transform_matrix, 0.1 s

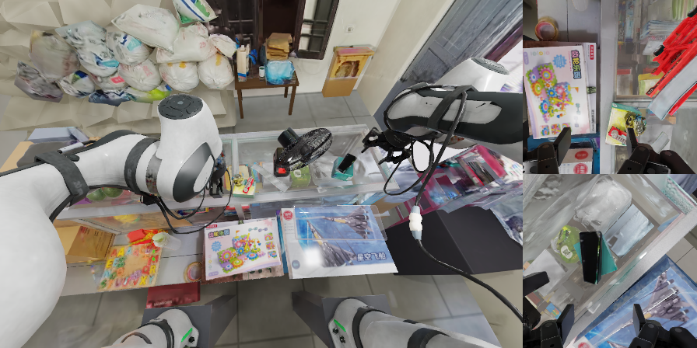R 518 -427 222, 9 9 -99, -69 -72 -13, 68. L 434 125 226, 11 3 -99, 99 4 11, 66. Camera 152 -1 767, 50 -2 -87, -5 -100 0
right matrix: 0.721 -0.686 0.093 0.518 -0.692 -0.715 0.095 -0.427 0.002 -0.133 -0.991 0.222; gripper: 0.068
left matrix: -0.044 0.993 0.110 0.434 0.999 0.040 0.032 0.125 0.027 0.111 -0.993 0.226; gripper: 0.066

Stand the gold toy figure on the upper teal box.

right matrix: 0.722 -0.686 0.093 0.518 -0.692 -0.715 0.094 -0.427 0.001 -0.132 -0.991 0.222
left matrix: -0.042 0.993 0.112 0.427 0.999 0.039 0.032 0.128 0.028 0.113 -0.993 0.230; gripper: 0.067
